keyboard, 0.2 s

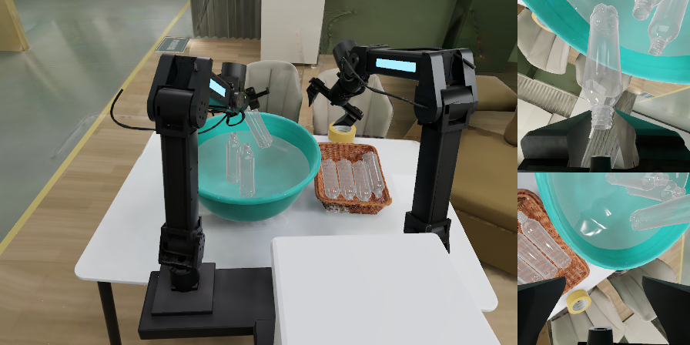R 191 511 923, -28 84 46, -78 -48 40, 85. L -34 508 971, 18 50 85, -93 36 -1, 25. Camera 847, 1 62 79, 100 -1 0

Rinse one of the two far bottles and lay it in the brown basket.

R> a23 r13 s8 i2 e3 j7 L> a6 r16 s18 i4 q3 l6 x25
